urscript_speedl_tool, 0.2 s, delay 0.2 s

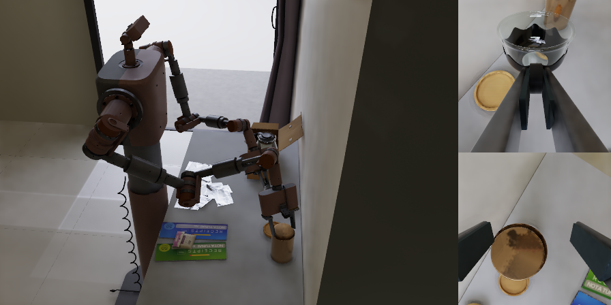R 201 1172 1214, 17 93 -33, -91 2 -42, 78. L 164 1228 1542, 32 66 -68, -92 3 -40, 10. Camera 1356, 0 56 83, 100 0 0

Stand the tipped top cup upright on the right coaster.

speedl(in_tool([-0.001, -0.009, -0.005, -0.01, -0.02, 0.00]), a=5) # right
rq_move(0) # right
speedl(in_tool([0.016, 0.080, 0.233, 0.15, 0.26, -0.16]), a=5) # left
rq_move(255) # left
